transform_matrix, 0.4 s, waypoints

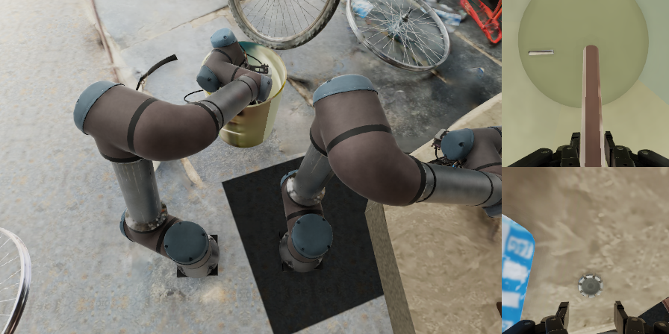R 225 -638 185, 24 5 -97, -22 98 0, 51. L 527 -62 164, -13 -39 -91, 87 -48 8, 29. Camera -186 14 1043, 45 -3 -89, -5 -100 1
right matrix: -0.946 -0.219 0.239 0.225 -0.212 0.976 0.054 -0.638 -0.245 0.000 -0.969 0.185; gripper: 0.051
left matrix: 0.473 0.871 -0.135 0.527 0.781 -0.485 -0.393 -0.062 -0.408 0.081 -0.910 0.164; gripper: 0.029

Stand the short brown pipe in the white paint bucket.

right matrix: -0.944 -0.230 0.239 0.225 -0.222 0.973 0.058 -0.638 -0.246 0.002 -0.969 0.185
left matrix: 0.468 0.871 -0.147 0.526 0.780 -0.486 -0.395 -0.063 -0.416 0.071 -0.907 0.156; gripper: 0.000
